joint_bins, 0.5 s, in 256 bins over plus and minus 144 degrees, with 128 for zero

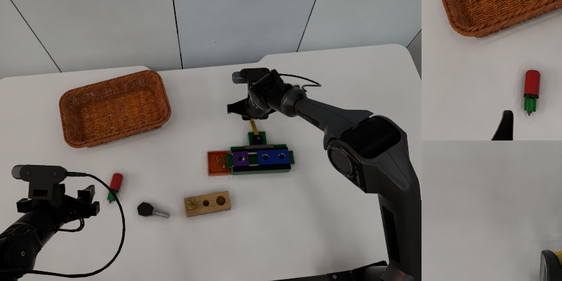R joints 17 140 -96 -9 43 34, 461 -138 55, 21 -3 -98, -10 -100 1, 17. L joints -7 64 -28 -11 24 18, 269 285 206, 60 -12 -79, -19 -98 1, 55. Camera 76 34 846, 38 -6 -92, -14 -99 0

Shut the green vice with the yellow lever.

130 127 130 127 127 131 42 128 128 128 128 128 128 143
